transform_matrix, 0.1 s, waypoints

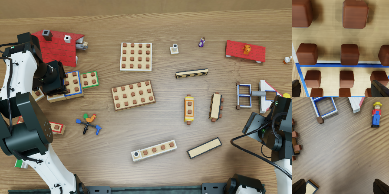R 189 -318 172, 37 -20 -91, -49 -87 0, 64. L 391 323 73, 7 -24 -97, 98 21 1, 64. Camera 34 36 906, 34 -1 -94, -3 -100 0
right matrix: 0.794 -0.486 0.365 0.189 -0.442 -0.874 -0.202 -0.318 0.418 -0.001 -0.909 0.172; gripper: 0.064
left matrix: -0.204 0.977 0.066 0.391 0.948 0.214 -0.235 0.323 -0.244 0.014 -0.970 0.073; gripper: 0.064

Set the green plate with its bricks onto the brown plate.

right matrix: 0.793 -0.487 0.366 0.189 -0.444 -0.873 -0.200 -0.318 0.417 -0.004 -0.909 0.172; gripper: 0.063
left matrix: -0.212 0.976 0.047 0.387 0.943 0.217 -0.252 0.320 -0.256 -0.009 -0.967 0.067; gripper: 0.065
